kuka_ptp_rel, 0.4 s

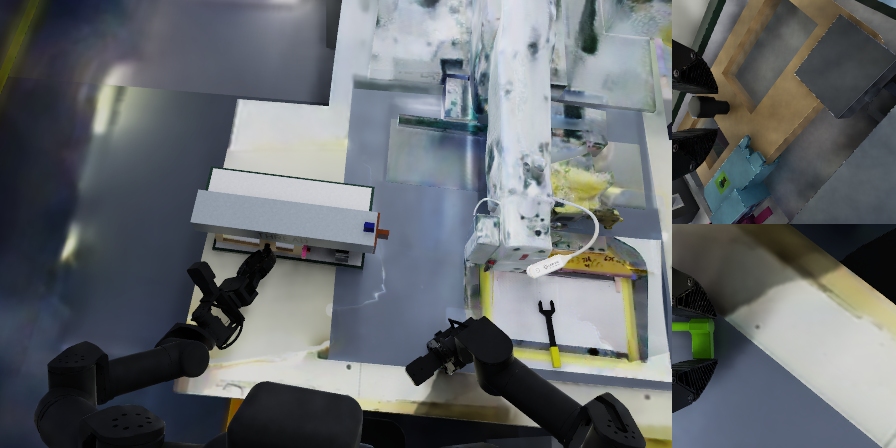R joints -29 -65 69 -107 34 7 60, 293 -294 20, -2 1 -100, 77 64 0, 36. L joints -30 48 -84 -89 99 -35 7, 496 165 79, 86 -34 -38, -3 -78 63, 32. Camera 62 -41 1441, 37 2 -93, 9 -100 1

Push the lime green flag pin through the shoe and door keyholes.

R: PTP_REL {A1 -3.08, A2 4.44, A3 -1.54, A4 -4.50, A5 -0.88, A6 2.41, A7 5.35}
R: GRIP(0.0)
L: PTP_REL {A1 0.28, A2 0.65, A3 -7.37, A4 1.08, A5 -31.39, A6 -5.61, A7 17.02}
L: GRIP(32.3)
